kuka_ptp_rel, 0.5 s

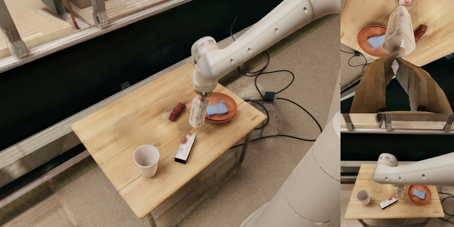R joints 7 14 49 108 -37 71 -61, 498 -39 280, 31 -31 -90, 71 70 1, 36. Camera 20 542 952, 52 -45 -73, -65 -76 0

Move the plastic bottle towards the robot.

PTP_REL {A1 -2.90, A2 2.89, A3 3.09, A4 10.66, A5 -3.17, A6 -5.66, A7 15.71}
GRIP(0.0)
